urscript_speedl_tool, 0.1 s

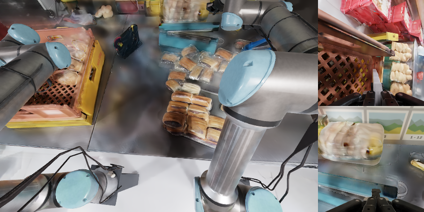R 281 469 797, 2 77 64, 100 0 -3, 0. L -700 462 359, -80 58 -16, -57 -82 -11, 6. Camera 757, -5 90 44, 100 5 0

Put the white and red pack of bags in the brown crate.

speedl(in_tool([0.000, 0.000, 0.000, 0.00, 0.00, 0.00]), a=5) # right
rq_move(255) # right
speedl(in_tool([0.001, -0.099, 0.035, 0.00, 0.00, 0.00]), a=5) # left
rq_move(255) # left
